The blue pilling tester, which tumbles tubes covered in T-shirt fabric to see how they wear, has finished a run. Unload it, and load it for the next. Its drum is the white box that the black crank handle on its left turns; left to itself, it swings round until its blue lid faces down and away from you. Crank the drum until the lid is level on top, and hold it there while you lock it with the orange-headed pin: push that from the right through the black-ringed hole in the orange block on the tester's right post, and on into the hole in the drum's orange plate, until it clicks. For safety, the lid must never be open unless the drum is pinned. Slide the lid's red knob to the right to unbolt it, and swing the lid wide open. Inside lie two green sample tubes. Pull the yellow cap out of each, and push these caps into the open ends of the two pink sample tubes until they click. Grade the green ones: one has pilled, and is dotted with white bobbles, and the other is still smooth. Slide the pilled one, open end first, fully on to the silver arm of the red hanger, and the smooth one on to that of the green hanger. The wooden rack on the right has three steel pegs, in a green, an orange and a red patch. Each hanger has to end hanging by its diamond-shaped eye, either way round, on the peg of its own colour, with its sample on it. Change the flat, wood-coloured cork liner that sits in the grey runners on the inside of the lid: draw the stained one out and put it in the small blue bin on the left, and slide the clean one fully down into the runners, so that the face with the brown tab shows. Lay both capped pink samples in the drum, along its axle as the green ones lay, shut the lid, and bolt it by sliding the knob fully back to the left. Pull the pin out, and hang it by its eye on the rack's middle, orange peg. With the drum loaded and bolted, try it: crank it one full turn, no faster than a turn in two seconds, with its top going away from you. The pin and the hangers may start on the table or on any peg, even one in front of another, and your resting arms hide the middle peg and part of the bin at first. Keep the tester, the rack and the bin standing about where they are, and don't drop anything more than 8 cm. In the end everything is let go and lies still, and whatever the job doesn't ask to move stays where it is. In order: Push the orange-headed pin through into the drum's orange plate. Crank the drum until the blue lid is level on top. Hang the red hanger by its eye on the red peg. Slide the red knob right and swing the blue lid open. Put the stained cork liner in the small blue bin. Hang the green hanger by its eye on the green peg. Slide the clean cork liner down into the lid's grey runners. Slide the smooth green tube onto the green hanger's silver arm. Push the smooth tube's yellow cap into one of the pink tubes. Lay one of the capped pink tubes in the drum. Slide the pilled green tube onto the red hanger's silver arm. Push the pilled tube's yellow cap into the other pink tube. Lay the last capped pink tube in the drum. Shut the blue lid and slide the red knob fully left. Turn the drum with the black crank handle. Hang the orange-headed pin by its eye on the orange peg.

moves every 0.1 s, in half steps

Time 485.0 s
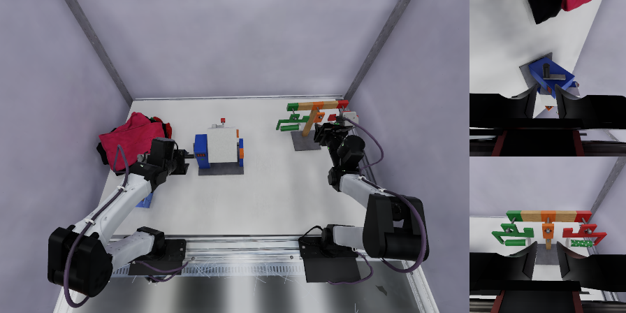C559 R580665383493501600600501507042 L449682354498576565498435576040

hold
hold
hold
hold
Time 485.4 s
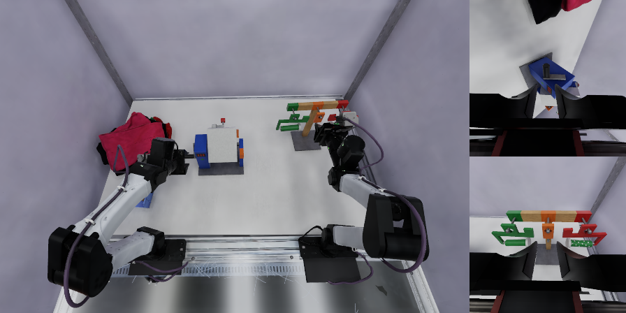C559 R580665383493501600600501507042 L449682354498576565498435576040

hold
hold
hold
hold
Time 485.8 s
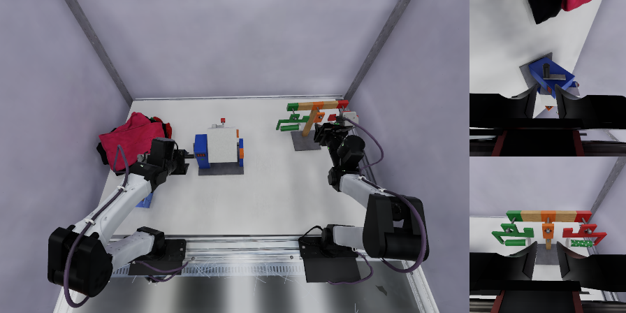C559 R580665383493501600600501507042 L449682354498576565498435576040

done
